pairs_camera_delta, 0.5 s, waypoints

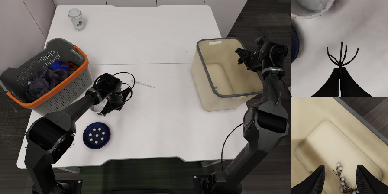R 461 -150 796, 13 1 99, 76 64 -11, 39. L -126 51 809, -1 45 89, 68 -66 34, 2. Camera 866, 3 -48 -88

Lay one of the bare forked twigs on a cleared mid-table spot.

R: position x=+0 y=+0 z=+0 rotation rx=+0.3 ry=-0.4 rz=-0.2 grip=+1 | L: position x=+48 y=+20 z=+107 rotation rx=-3.3 ry=-1.8 rz=+1.0 grip=-2
